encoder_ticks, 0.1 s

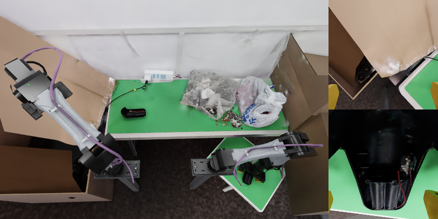R joints -84 157 63 -2 8 -54, 3 -511 -247, -15 9 -98, -50 -86 0, 93. L joints 48 72 95 -80 0 0, 183 429 328, 36 39 -85, 74 -67 0, 92. Camera -194 20 899, 51 -2 -86, -3 -100 1
1087,3829,2760,2025,2140,1434,93,2590,2872,3125,1134,2048,2045,92

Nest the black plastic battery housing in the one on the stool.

1052,3585,2602,2008,2068,1364,93,2590,2872,3125,1134,2048,2045,93
